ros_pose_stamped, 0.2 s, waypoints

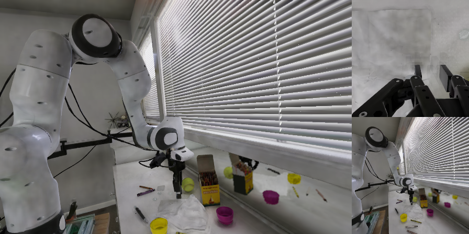R 440 195 30, 0 1 -100, 38 93 1, 32. Camera 263 -527 416, 26 96 -6, 96 -27 -9
pose: {position: {x: 0.4403, y: 0.1951, z: 0.0301}, orientation: {x: -0.192, y: -0.981, z: -0.004, w: 0.003}}
gripper: {position: 0.0322}

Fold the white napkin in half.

pose: {position: {x: 0.4426, y: 0.1926, z: 0.0206}, orientation: {x: -0.193, y: -0.981, z: -0.002, w: 0.001}}
gripper: {position: 0.0325}
